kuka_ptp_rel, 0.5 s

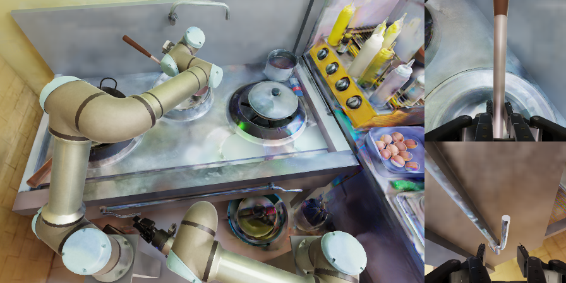R joints 162 0 84 -264 -103 -66, 153 344 -117, 51 86 -1, -35 20 -91, 44. L joints 58 -51 68 -114 -58 83, 798 203 172, 38 41 -83, 88 -43 19, 17. Camera -86 13 944, 53 0 -85, 0 -100 1

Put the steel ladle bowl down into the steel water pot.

L: PTP_REL {A1 2.59, A2 7.24, A3 -7.27, A4 2.84, A5 5.41, A6 8.42}
L: GRIP(0.1)
